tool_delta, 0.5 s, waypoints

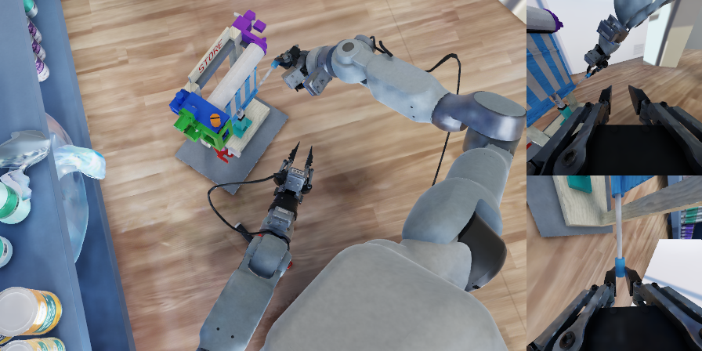R 43 1267 688, -55 73 41, -60 -68 42, 17. L 102 1192 412, 31 18 93, 95 5 -32, 30. Camera 1433, 0 96 27, 100 0 0

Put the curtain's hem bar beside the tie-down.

R513501500500500499483 L500500500500500500500
